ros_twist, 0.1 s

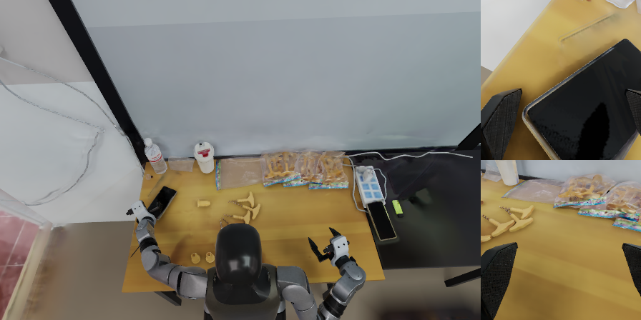R 170 -277 181, 89 38 -26, 39 -92 -2, 82. L 372 398 30, 81 16 -56, 37 -89 28, 81. Camera -163 -10 1152, 57 1 -82, -2 -100 -2

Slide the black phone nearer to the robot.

right_twist: {linear: {x: 0.000, y: 0.000, z: 0.000}, angular: {x: 0.00, y: 0.00, z: 0.00}}
right_gripper: {position: 0.082}
left_twist: {linear: {x: -0.012, y: -0.014, z: -0.003}, angular: {x: 0.01, y: 0.02, z: -0.28}}
left_gripper: {position: 0.082}
